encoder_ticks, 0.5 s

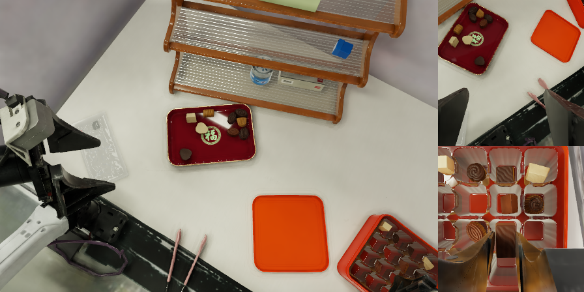R joints -34 64 26 -8 -19 -19, 254 -429 69, 74 -12 -66, -16 -99 0, 22. L joints -2 35 69 -68 35 5, 135 213 319, 70 -56 -44, -50 -83 24, 86. Camera 150 -2 761, 23 14 -96, 51 -86 0
1660,2771,2346,1962,1833,1835,22,2027,2447,2833,1279,2447,2108,86

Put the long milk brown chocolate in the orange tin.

1657,2792,2334,2001,1825,1830,16,2027,2447,2833,1279,2447,2108,86
